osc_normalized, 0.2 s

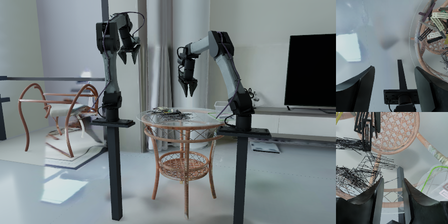R 315 -7 117, 21 16 -96, 59 -81 -1, 28. L 295 350 308, 54 -1 -84, -3 -100 -1, 59. Camera -959 -281 252, 94 29 -18, 30 -95 0

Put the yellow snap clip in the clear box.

[-0.014, 0.176, -0.036, 0.016, -0.033, -0.212, 0.34, 0.000, 0.000, 0.000, 0.000, 0.000, 0.000, -0.39]
